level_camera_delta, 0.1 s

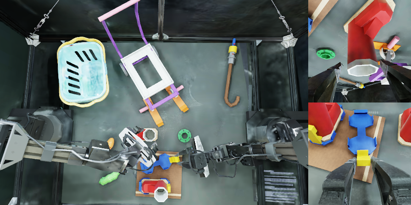R 87 817 -113, -84 50 -21, -25 -1 97, 22. L -35 754 -23, 30 91 29, -70 0 71, 59. Camera 866, -1 99 15, 100 1 0

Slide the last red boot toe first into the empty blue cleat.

R500500500500500500478 L502507503500500500501
